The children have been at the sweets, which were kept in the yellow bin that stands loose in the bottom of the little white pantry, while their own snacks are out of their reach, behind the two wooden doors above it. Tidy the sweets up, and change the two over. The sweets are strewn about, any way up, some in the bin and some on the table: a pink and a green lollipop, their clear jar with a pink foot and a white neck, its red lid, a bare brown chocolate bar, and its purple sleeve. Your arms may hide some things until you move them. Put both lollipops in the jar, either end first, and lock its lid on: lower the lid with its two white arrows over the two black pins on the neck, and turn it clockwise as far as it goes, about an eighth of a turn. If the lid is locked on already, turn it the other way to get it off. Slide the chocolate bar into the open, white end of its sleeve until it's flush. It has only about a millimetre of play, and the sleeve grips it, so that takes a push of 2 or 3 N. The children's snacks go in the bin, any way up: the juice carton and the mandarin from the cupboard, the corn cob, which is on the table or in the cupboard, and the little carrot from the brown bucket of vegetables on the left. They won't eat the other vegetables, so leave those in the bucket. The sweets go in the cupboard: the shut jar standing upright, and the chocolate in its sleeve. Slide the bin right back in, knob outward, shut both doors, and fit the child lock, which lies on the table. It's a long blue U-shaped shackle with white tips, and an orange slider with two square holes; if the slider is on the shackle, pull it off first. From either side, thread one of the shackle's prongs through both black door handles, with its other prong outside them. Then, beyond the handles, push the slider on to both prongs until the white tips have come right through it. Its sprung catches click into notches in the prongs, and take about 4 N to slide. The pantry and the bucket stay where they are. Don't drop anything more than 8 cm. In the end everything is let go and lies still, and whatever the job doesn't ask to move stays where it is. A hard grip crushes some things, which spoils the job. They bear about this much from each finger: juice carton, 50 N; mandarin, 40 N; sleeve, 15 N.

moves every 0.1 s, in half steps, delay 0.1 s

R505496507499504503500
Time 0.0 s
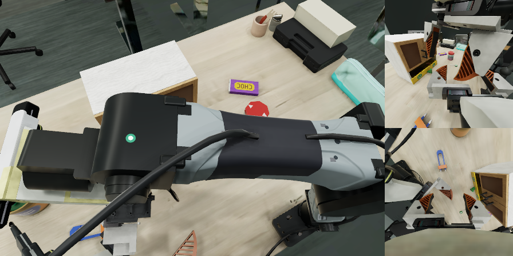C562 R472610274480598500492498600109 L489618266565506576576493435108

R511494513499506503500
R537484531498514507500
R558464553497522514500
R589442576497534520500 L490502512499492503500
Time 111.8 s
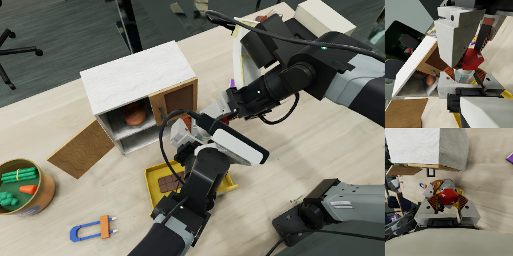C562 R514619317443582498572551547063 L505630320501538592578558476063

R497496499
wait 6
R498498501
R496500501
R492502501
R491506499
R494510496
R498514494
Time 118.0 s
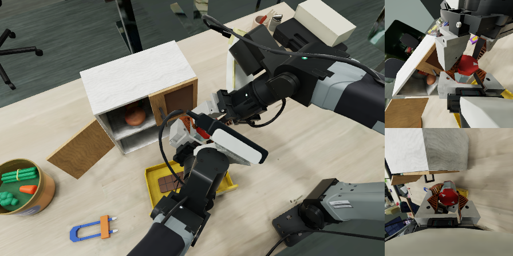C562 R510624317440580497578559522063 L504630320499538592578558476063

R506496498443580502490 L506496500
R506496498448574502490 L506496500
R506496500464552500490 L504496501
R506496500477534500490 L504496501
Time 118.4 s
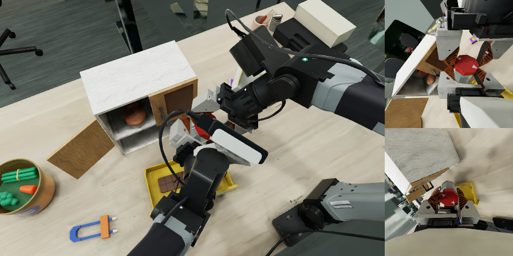C562 R510625316439579498578559480063 L505630320500539592578558476063

R504496501485524501490 L504494501
R504494501485522501490 L503494501
R504494501485522501490 L503494501
R503494501485522501490 L503494501
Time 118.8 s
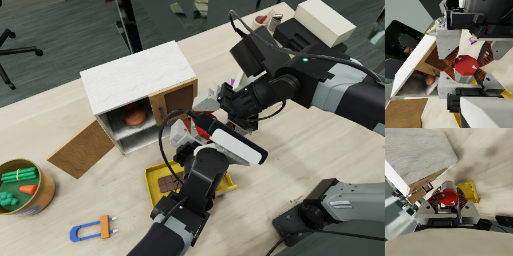C562 R510625316440580498578559479063 L505631320501539592578558475063

R503494501486522503490 L501494502
R503494501486522503490 L501494502
R503494501486522503490 L501494502
R502494499486520503490 L501494502
R500494500486520503490 L501494502
R500494500486520503490 L500494500
R500494500486520503490 L501494502
R500494500486520503490 L500494500
R499494498486520503490 L500494500
R499494498486520503521 L500494500
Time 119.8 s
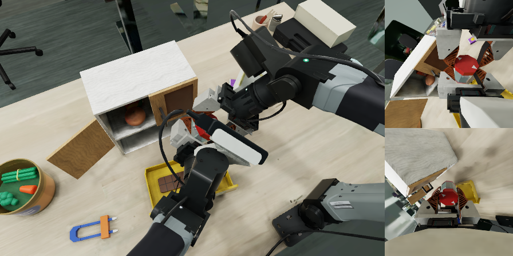C562 R511625316440580499578559477066 L505631319502539592578557474063

R500494500486520503521 L500494500
R502494499490514502514 L496494501
R501496497 L487494505
R501496497 L485494505
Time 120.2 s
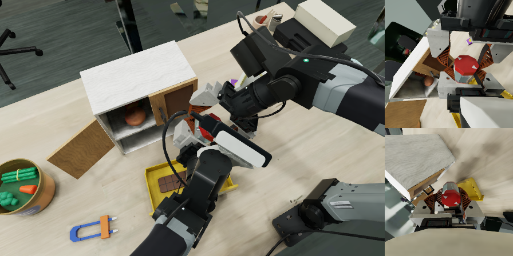C562 R510624316439579499575557466082 L507630319503539592577557473063

R501496497504494501500 L487494505
R508494493502492499500 L491494503
R513490489501492497500 L491494503
R522476490502492499500 L492494503
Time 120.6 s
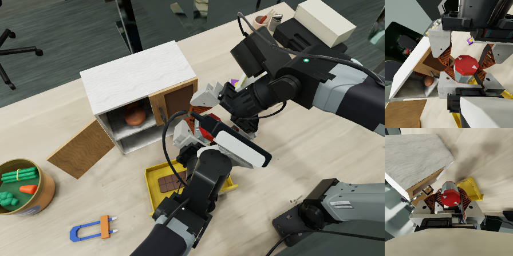C562 R512625314441581497576554465082 L507630319503539592577558474063

R526458495504492501500 L493496505
R527438503508494505500 L495496504
R527428509511494507500 L494496502
R519434517514496508500 L494496502
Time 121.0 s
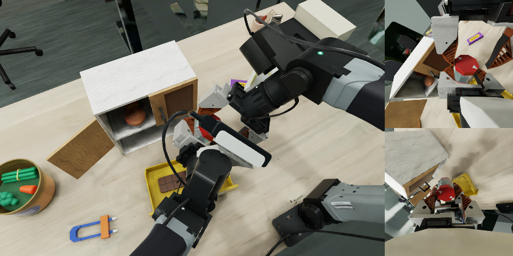C562 R518620312443582495577552464082 L506630319502539592577558474063

R506442523514496510500 L498496501
R498458518512494510500 L503504484494504496490
R496470512509494507500 L503512467487508494490
R494476506508494505500 L489516429477514489490
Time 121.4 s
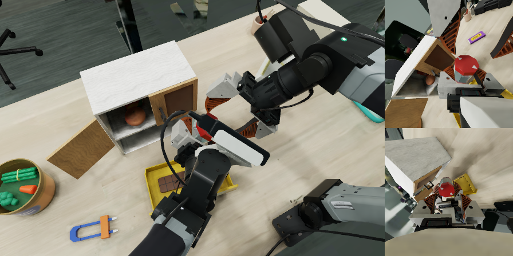C562 R519616314441581498576555465082 L505630318501540592577558474063

R494478506508494505500 L480524399469520484490
R491480516523490498500 L456520384464526477490
R488482526539482490500 L444510386465528468490
R471480532566466476484 L438492401473526461490
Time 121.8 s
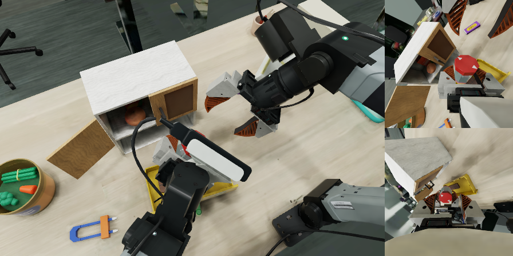C562 R518615315441581500577556471082 L492629302507555583580546463063

R457480533587454464484 L447482413480528458490
R440474528604442458476 L461482423489528459490
R437476525614438450484 L471484427495528462490
R430480513612440451478 L483488430501526461490
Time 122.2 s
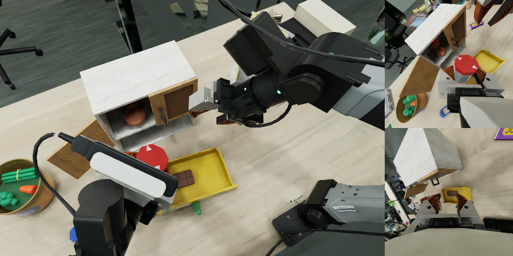C562 R506611314449583521586546523052 L473622291515556582589529465063

R424482507608444452485 L486492433505524462490
R430498513588458461486 L491498435510520462490
R437514519568468471493 L494504436514516463490
R460534531540484477500 L495510440517510464490
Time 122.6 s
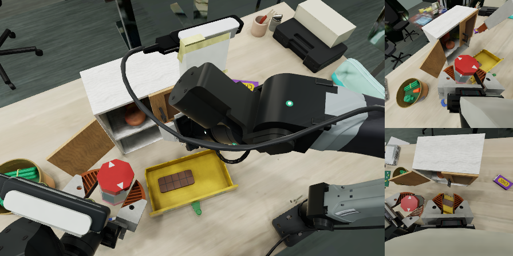C562 R491609312450575543577515562031 L459619281516549586595516473063

R479558531522494477500 L495510444521506465490
R497568527510500479500 L496506453523502468490
R506562521506502481500 L495502457524498472490
R510544516503502486500 L502496471522500479490
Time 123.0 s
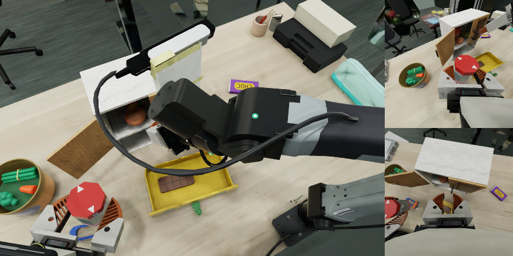C562 R487614314453575546575506566031 L448620270506541591599505491063

R507530514505502490500 L505496483519502487490
R507526512505502490500 L519498495515510488490
R508526510503502490500 L530504500512514487490
R508526510503502490500 L536506504510516486490
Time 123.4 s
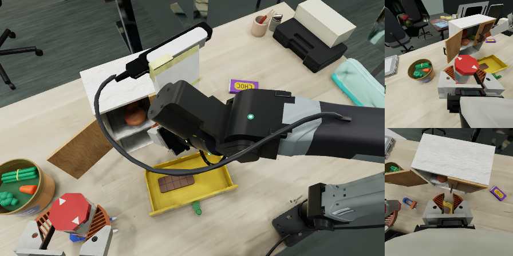C562 R487615315453575546575506566031 L445619268502537593600508495063

R508526510503502490500 L536508504507516485490
R505522509504502492500 L533506503507516485490
R505514507502502495500 L533506503507516485490
R502504506 L527504505508514486490
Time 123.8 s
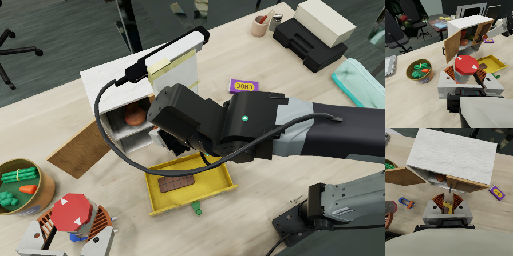C562 R488618316457577547575502566031 L447620268506536593600504492063

L520498503507510491490
L514496503506506494490
L509496501
L504498501
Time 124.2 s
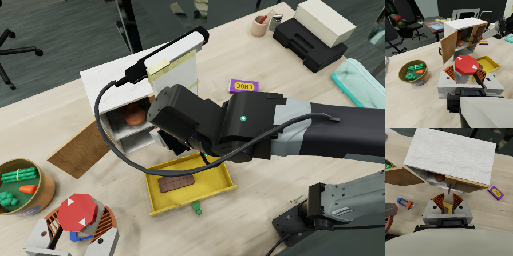C562 R488618316457577548575501566031 L449620269510533594599501489063

hold
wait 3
R492502503
R486504509501500504500
R482514515501500504491
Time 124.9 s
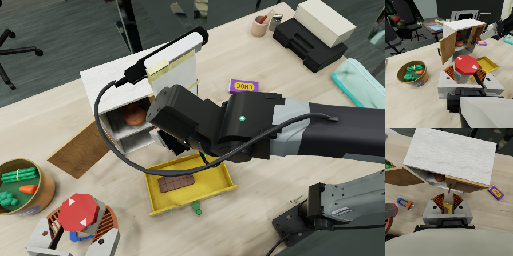C562 R487618317456576549576502565029 L450620269511532594599501488063

R485522518501498502491
R492532514499498496495
R496536508497498492500
R498528501496496495500
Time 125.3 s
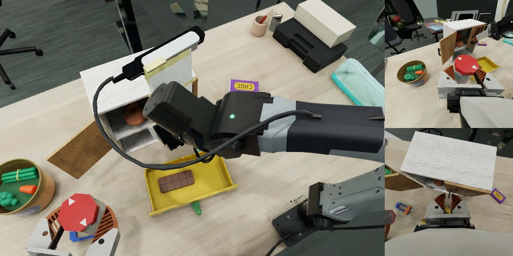C562 R485621320457575550576501564023 L450620269511532594599500488063

R499520498
R501514496
R500510494
R499510492
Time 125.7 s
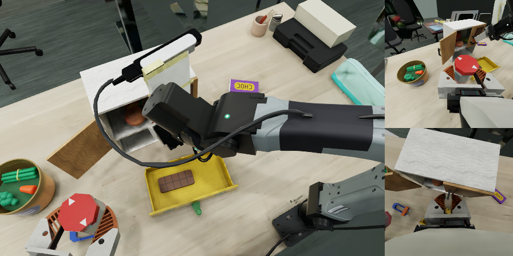C562 R485623321457576550576501565023 L450620269511532594599500488063

R500508494
R500508494
R500506494
R501502496
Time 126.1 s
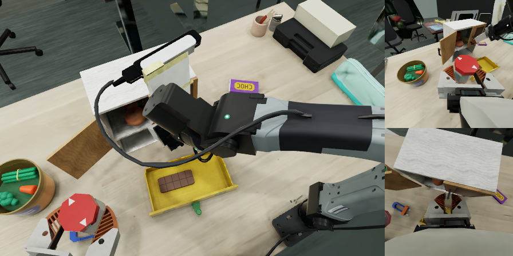C562 R485624321457576548576501565023 L449620269511532594599501489063

hold
hold
hold
hold
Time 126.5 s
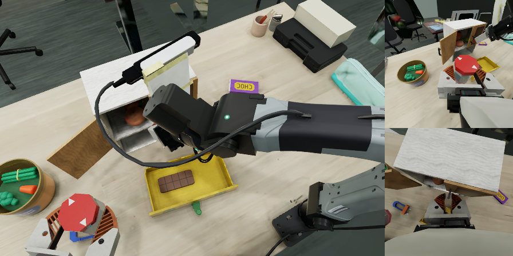C562 R485624320457577548575502566023 L449620269510533594599501489063

R500498500500502500495
R500498500500502500495
R500498500500502500495
R500498500500502500495
R500498500500502500495
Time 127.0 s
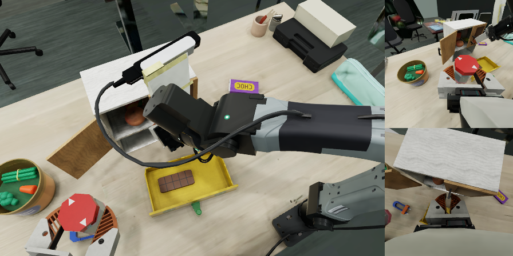C562 R485624320457577548575502566015 L449620269510533594599501489063

R500498500500502500495
R500498500500502500495
R499496503500502500495
R499496503
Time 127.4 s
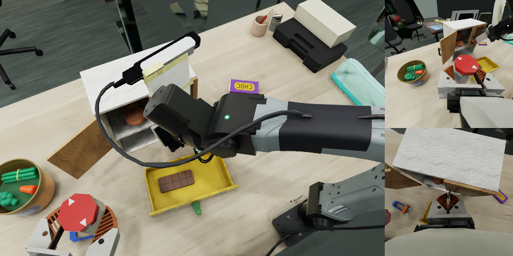C562 R485624320457577547575501566008 L449620269510533594599501489063

R499496503
R499496503
R499496503
R501496502
R502496499
R505496496503500501500
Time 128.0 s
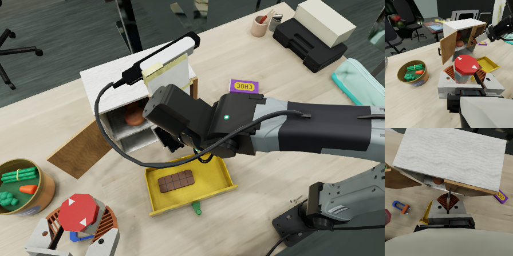C562 R485624320457577547575501566008 L449620269510533594599501489063

R509496495
R511496496
R512496493
R512496493
R513496495
R513496495
R513496495
R511496496
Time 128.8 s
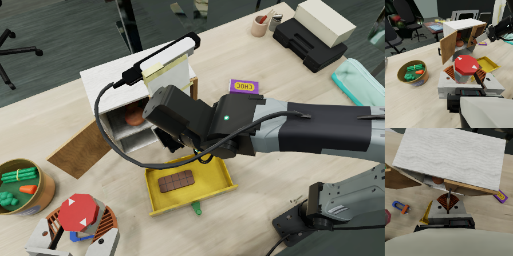C562 R486624319457577548575501566008 L449620269510533594599501489063

R508496499
R505498502
R503498503
R503498503
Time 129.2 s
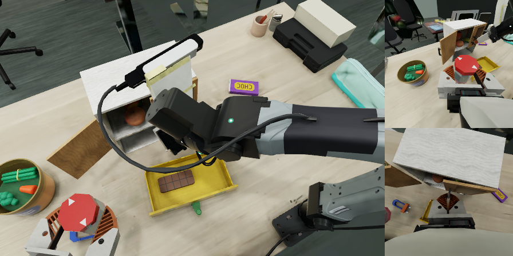C562 R487624319457577547575501566008 L449620269510533594599501489063

R501498504
R501498504
R499498504
R499498503
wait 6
R505498496500498500500
R510498492500496500500
R527500482499492498500
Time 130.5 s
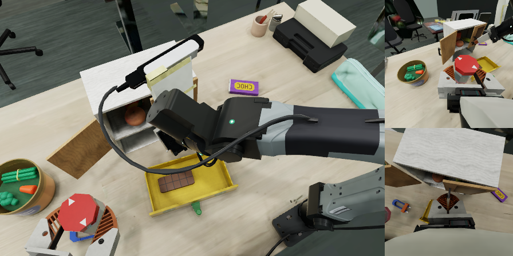C562 R487624318457577548575501566008 L449620269510533594599501489063

R541500472499490498500
R554500467499486496500
R563502469499486496500
R570502475499484496500
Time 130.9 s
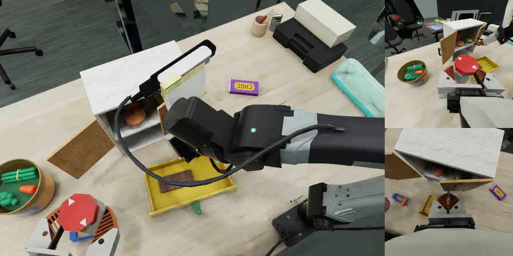C562 R495624313454577545571501570008 L449620269510533594599501489063

R570502483499484496500
R564502494499486496500
R557502498499486498500
R543500506500492500500
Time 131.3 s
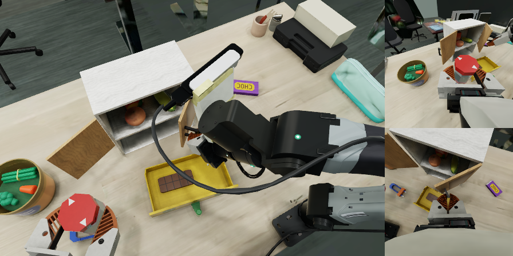C562 R506624312452577543567501574008 L449620269510533594599501489063

R531500508
R515500505
R508500504
R503500503497498499516
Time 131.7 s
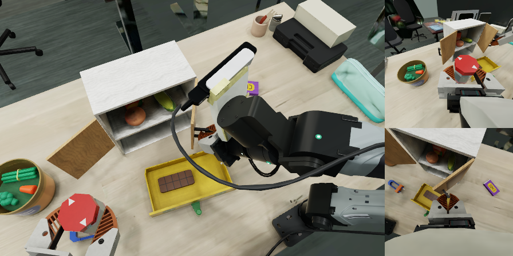C562 R510624312451576542566501575008 L449620269510533594599501489063

R503500503497500499516
R499502498497498499509
R495504491496494499500
R495504491496494499500
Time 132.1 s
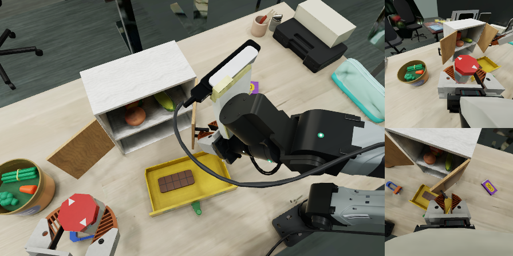C562 R511623314452576544568500574023 L449620269510533594599501489063

R495504493496496499500
R504502488495498498506
R512502485497500497506
R518490481498506501516
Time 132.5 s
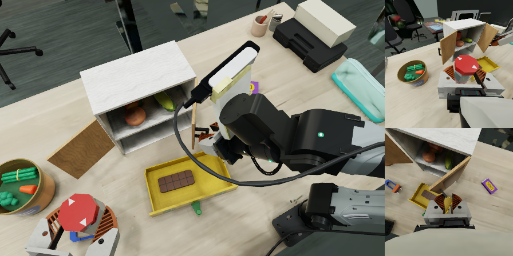C562 R513625313455578542568499574028 L449620269510533594599501489063

R525478480502514506514
R517470481504526511524
R503468486508536516518
R486470490508542516524
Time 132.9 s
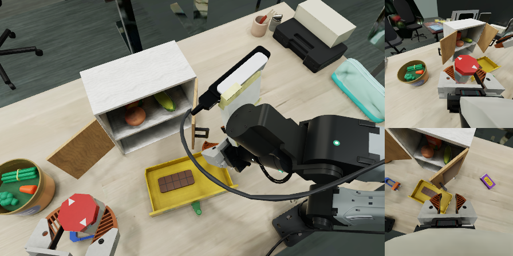C562 R516623308457578546572499570058 L449620269510533594599501489063

R472468493511546517517
R463474498510538516516
R461478499507528514509
R461478516506518511505
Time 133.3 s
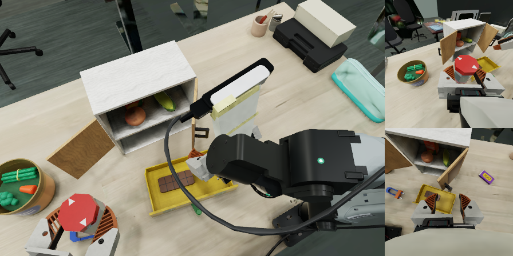C562 R511622305461574555581499559082 L449620269510533594599501489063

R457478528503508509500
R457482541503504508500
R463488550
R471494538502500499500
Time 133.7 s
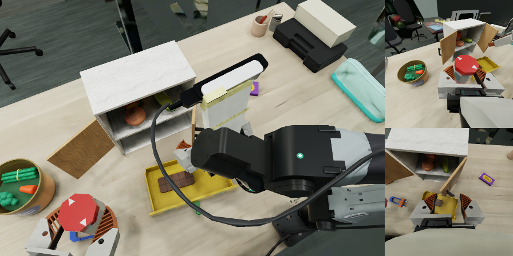C562 R506620311461572558584502554082 L449620269510533594599501489063

R480498526
R483496512
R485492505
R485492501
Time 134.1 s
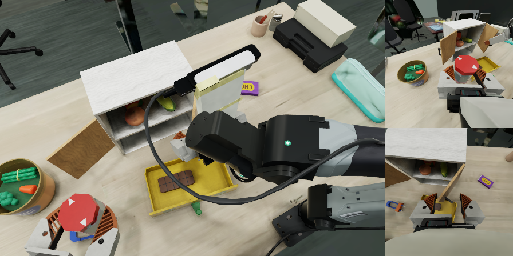C562 R506621314463572558584500554082 L449620269510533594599501489063

R485492501
R485492501
R485492501
R487494500
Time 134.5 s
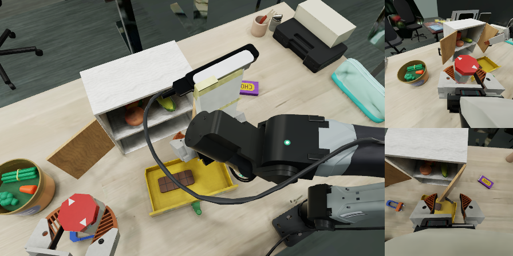C562 R505620314462572558584500555082 L449620269510533594599501489063

R494496500
R496498499
hold
hold
